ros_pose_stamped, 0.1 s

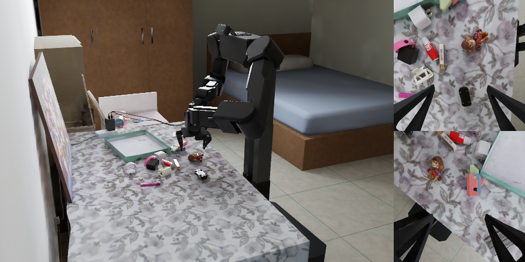R 282 -136 113, 35 24 -90, 58 -81 1, 99. L 402 109 113, -3 -26 -97, -99 16 -1, 99. Base. Camera 1038 1663 803, -37 -87 -34, -92 39 0
right_pose: {position: {x: 0.2817, y: -0.1356, z: 0.1132}, orientation: {x: -0.928, y: -0.300, z: -0.209, w: 0.064}}
right_gripper: {position: 0.0994}
left_pose: {position: {x: 0.4024, y: 0.1093, z: 0.1130}, orientation: {x: 0.642, y: -0.756, z: 0.090, w: 0.095}}
left_gripper: {position: 0.0989}
base: {forward: 0.0000, left: 0.0000, turn_left: 0.000}

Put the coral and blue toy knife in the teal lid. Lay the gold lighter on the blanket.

right_pose: {position: {x: 0.2819, y: -0.1356, z: 0.1131}, orientation: {x: -0.928, y: -0.300, z: -0.209, w: 0.064}}
base: {forward: 0.0102, left: -0.0011, turn_left: 0.001}
